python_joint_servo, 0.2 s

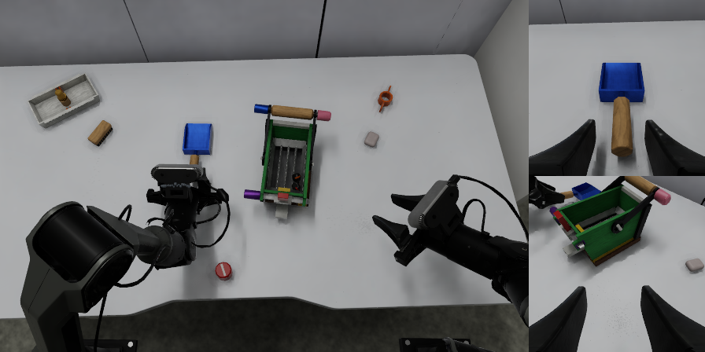R joints -17 67 -18 -99 -47 53, 247 -210 152, 58 63 -52, 73 -68 0, 46. L joints -37 116 -33 -45 -52 15, 368 159 41, 87 -3 -50, -3 -100 0, 45. Camera 9 2 853, 40 0 -92, -1 -100 -1
right.servo_j([-0.303, 1.162, -0.317, -1.720, -0.826, 0.931])
right.gripper.move(0.046)
left.servo_j([-0.640, 2.024, -0.581, -0.791, -0.901, 0.262])
left.gripper.move(0.045)

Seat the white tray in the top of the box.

right.gripper.move(0.047)
left.servo_j([-0.641, 1.946, -0.598, -0.844, -0.835, 0.332])
